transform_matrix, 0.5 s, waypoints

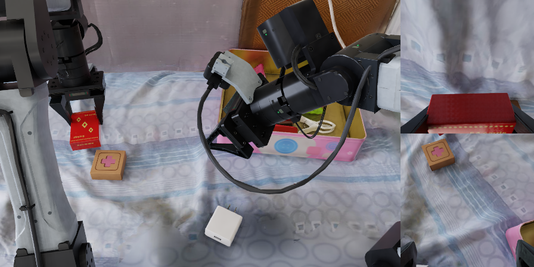R 222 7 153, 30 63 -72, 90 -43 0, 80. L 334 273 61, -24 -3 -97, 18 -98 -1, 54. Camera -156 51 548, 67 -2 -74, -2 -100 0
right matrix: 0.304 0.904 0.300 0.222 0.649 -0.427 0.629 0.007 0.697 0.003 -0.717 0.153; gripper: 0.080
left matrix: 0.954 0.177 -0.240 0.334 0.174 -0.984 -0.032 0.273 -0.242 -0.012 -0.970 0.061; gripper: 0.054

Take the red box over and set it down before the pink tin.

left matrix: 0.647 0.748 -0.144 0.285 0.737 -0.663 -0.132 0.150 -0.194 -0.021 -0.981 0.101; gripper: 0.049
